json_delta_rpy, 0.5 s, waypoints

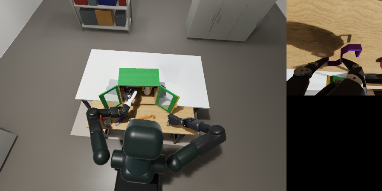R 382 -256 33, 50 10 -86, -20 98 0, 30, tips 21 68 204, 17 119 202, 3 69 135, -20 76 137, -43 84 138. L 568 154 200, 84 53 -12, 52 -85 -9, 17, tips 7 92 184, 9 132 180, 20 97 133, 42 104 129, 65 111 125. Camera -82 -16 1277, 49 2 -87, 9 -100 2

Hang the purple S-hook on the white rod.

{"right": {"position": {"x": 1.3, "y": 9.3, "z": 3.1}, "rotation": {"roll": 1.9, "pitch": 0.5, "yaw": -0.5}, "grip": 0.00, "thumb": {"thumb_x": 0.0, "thumb_y": 0.1, "thumb_z": 0.0}, "index": {"index_x": 0.0, "index_y": -0.1, "index_z": 0.0}}, "left": {"position": {"x": -0.9, "y": -3.1, "z": -4.7}, "rotation": {"roll": 0.5, "pitch": 0.3, "yaw": -0.7}, "grip": 0.00, "thumb": {"thumb_x": -0.2, "thumb_y": -0.4, "thumb_z": 0.1}, "index": {"index_x": 0.0, "index_y": 0.1, "index_z": 0.0}, "little": {"little_x": 0.0, "little_y": 0.0, "little_z": -0.1}}}
